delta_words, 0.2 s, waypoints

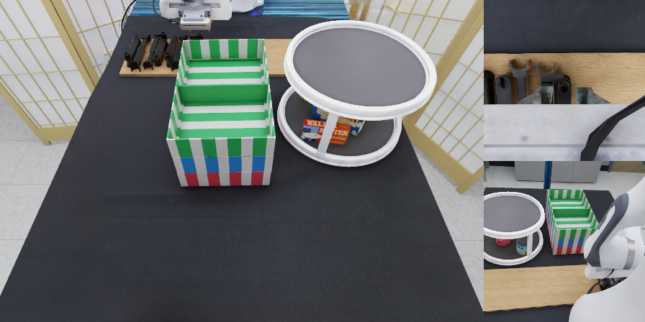R -131 487 861, 0 99 17, 100 0 -2, 31. Camera 566, 0 81 59, 100 0 0

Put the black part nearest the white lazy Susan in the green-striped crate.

R down 16 away 2 tipaway 0 open 1
